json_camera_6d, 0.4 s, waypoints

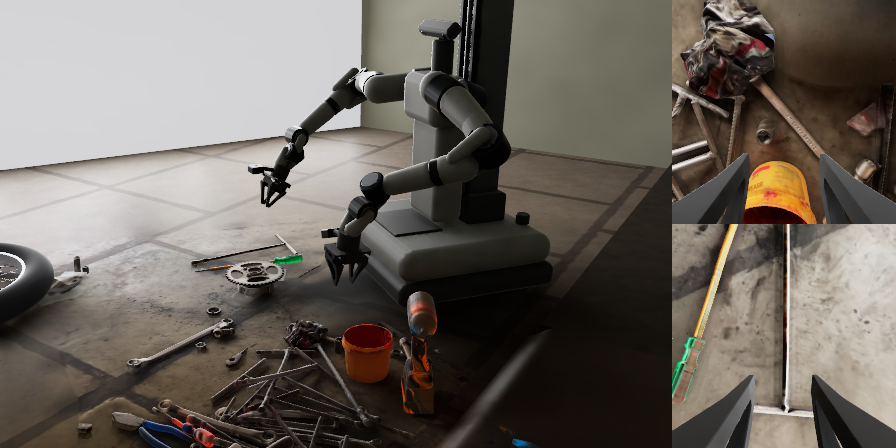R -233 -72 2271, -42 90 8, -51 -31 81, 35. L 19 140 1705, -11 91 40, 88 -9 46, 43. Camera 887, 0 -94 -34
{"right": {"position": [-0.233, -0.072, 2.271], "rotation": [-0.754, -0.296, -0.587, -0.505, -0.310, 0.805], "gripper": 0.035}, "left": {"position": [0.019, 0.140, 1.705], "rotation": [-0.460, -0.400, 0.793, 0.881, -0.095, 0.464], "gripper": 0.043}}

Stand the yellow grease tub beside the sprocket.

{"right": {"position": [-0.233, -0.072, 2.271], "rotation": [-0.753, -0.295, -0.588, -0.507, -0.310, 0.804], "gripper": 0.036}, "left": {"position": [0.120, 0.191, 1.593], "rotation": [-0.340, -0.320, 0.884, 0.938, -0.053, 0.342], "gripper": 0.043}}
